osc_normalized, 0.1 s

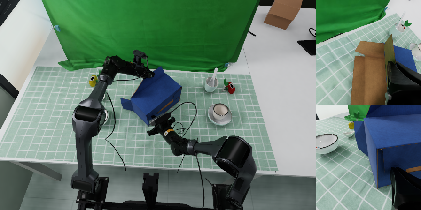R 316 50 95, 75 53 -40, 58 -81 1, 0. L 513 76 191, 34 -70 -63, -64 -66 38, 3. Camera -121 29 938, 52 1 -85, 6 -100 3

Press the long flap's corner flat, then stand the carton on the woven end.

[-0.042, -0.044, -0.001, 0.000, 0.000, 0.000, 1.00, 0.000, 0.000, 0.000, 0.000, 0.000, 0.000, 1.00]
